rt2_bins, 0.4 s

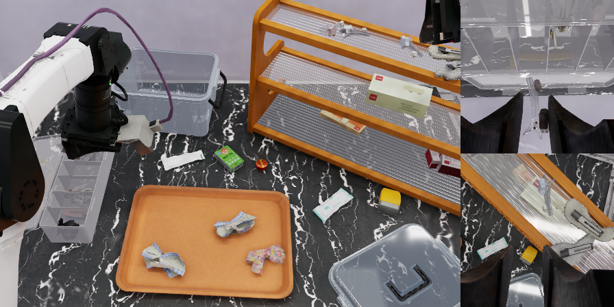R 428 -296 375, 79 11 -61, 20 -98 9, 26. L 418 287 121, -1 21 -98, -100 2 2, 22. Camera -115 -3 734, 65 0 -76, 1 -100 0

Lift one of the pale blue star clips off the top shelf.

0 145 122 121 134 137 120 182 128 128 128 128 128 128 203
